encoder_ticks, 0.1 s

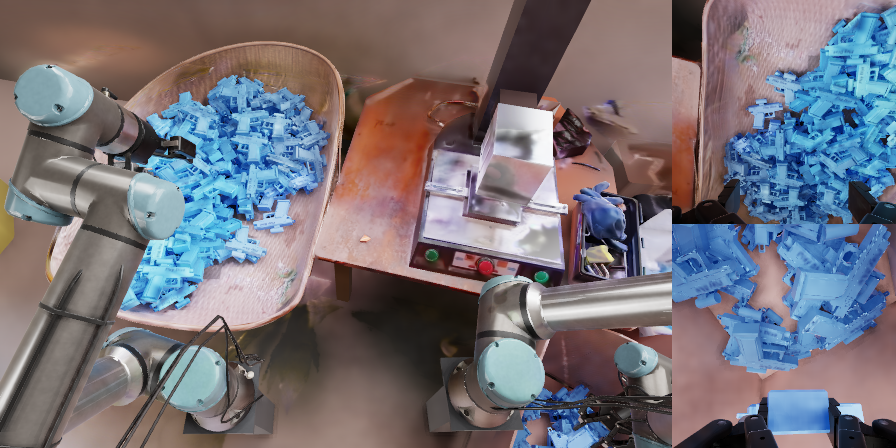R joints -17 -48 132 -150 -117 135, -81 -611 302, -34 48 -81, -82 -57 0, 46. L joints 72 -126 111 -102 -83 -16, 376 357 889, 47 -2 -88, 2 100 -2, 87. Camera -160 9 1461, 54 2 -84, -1 -100 -3
1857,1504,3554,340,712,3579,46,2867,616,3310,883,1106,1870,87

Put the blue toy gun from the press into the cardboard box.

1856,1708,3492,196,712,3585,6,2867,616,3310,883,1106,1870,87
